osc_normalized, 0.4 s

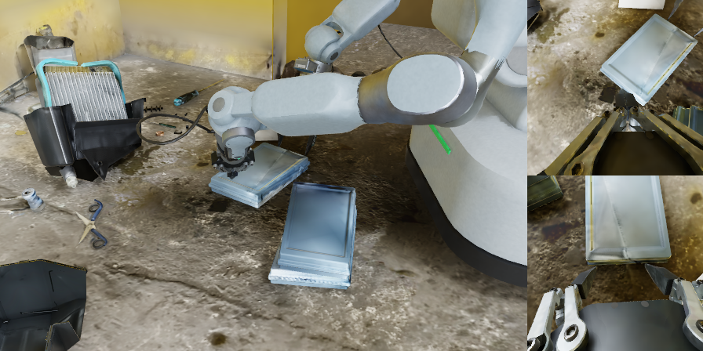R 315 -277 37, 28 37 -88, 80 -60 0, 87. L 474 -59 87, 7 -58 -81, -99 -13 1, 0. Camera 424 926 691, -2 -85 -52, -100 3 0

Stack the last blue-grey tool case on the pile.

[-0.003, -0.011, 0.001, 0.000, 0.000, 0.000, -0.69, 0.000, 0.000, 0.000, 0.000, 0.000, 0.000, 1.00]
